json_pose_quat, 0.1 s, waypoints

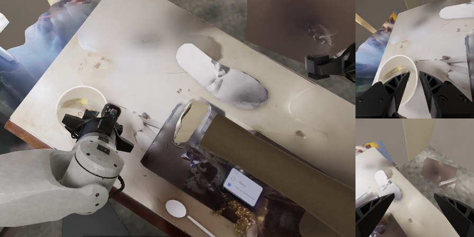R 464 -322 213, 54 14 -83, 23 -97 -1, 89. L 380 142 61, 61 9 -79, -33 -88 -35, 33. Camera 159 -3 861, 27 -3 -96, 0 -100 3
{"right": {"position": [0.464, -0.322, 0.213], "rotation": [0.039, -0.950, -0.109, -0.291], "gripper": 0.089}, "left": {"position": [0.380, 0.142, 0.061], "rotation": [0.118, -0.921, 0.215, -0.301], "gripper": 0.033}}

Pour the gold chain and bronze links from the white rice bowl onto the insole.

{"left": {"position": [0.380, 0.142, 0.055], "rotation": [0.117, -0.922, 0.216, -0.299], "gripper": 0.032}}
